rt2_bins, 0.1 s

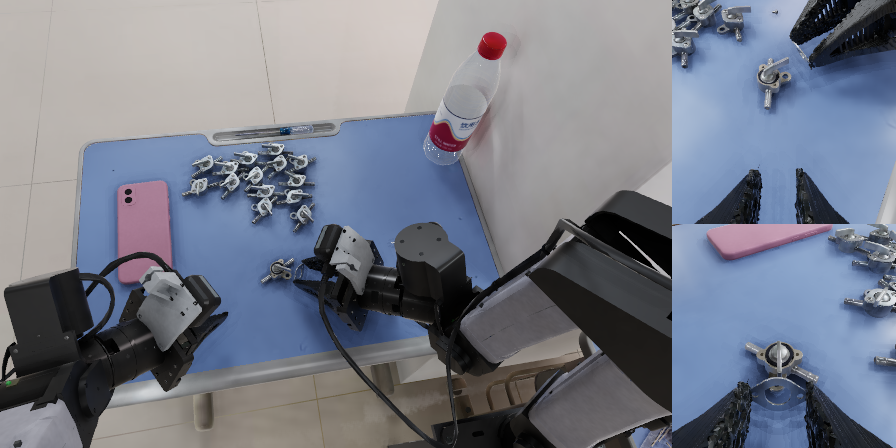R 250 3 32, 45 78 -43, 86 -51 -1, 30. L 209 125 54, 41 -72 -56, -86 -50 1, 20. Camera 32 56 634, 43 -16 -89, -18 -98 9

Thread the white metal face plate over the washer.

0 128 128 128 127 128 129 182 128 128 128 128 128 128 201
